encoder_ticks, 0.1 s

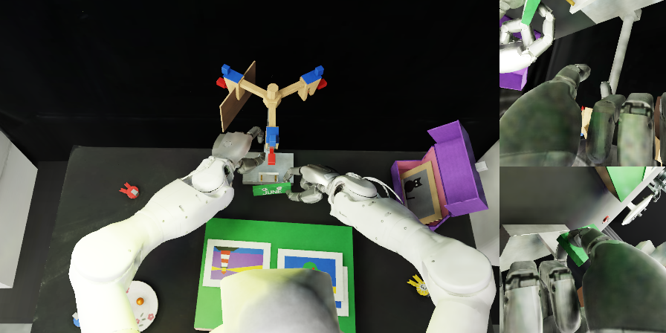R joints 83 -30 -19 63 -58 -5 6, 554 -42 80, -9 66 -74, -99 -1 11, 8, tips -42 -89 193, -39 -102 193, -22 -77 99, -1 -79 92, 17 -86 81. L joints 88 -27 -16 67 -76 -20 -17, 639 31 163, 35 -53 -77, 93 20 29, 26, tips -45 81 195, -43 114 196, -20 76 100, 0 78 94, 19 84 83. Camera 49 44 1232, 45 1 -90, 2 -100 -1
2992,1710,1829,2763,1384,1987,2113,8,-42,-89,193,-39,-102,193,-22,-77,99,-1,-79,92,17,-86,81,3048,1738,1861,2811,1184,1816,1853,26,-45,81,195,-43,114,196,-20,76,100,0,78,94,19,84,83

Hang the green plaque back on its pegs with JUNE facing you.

2926,1749,1873,2708,1417,1965,2085,0,-42,-89,193,-39,-101,192,-22,-77,99,-1,-79,92,17,-86,81,3048,1738,1861,2811,1184,1816,1853,28,-45,81,195,-43,114,196,-20,76,100,0,78,94,19,84,83
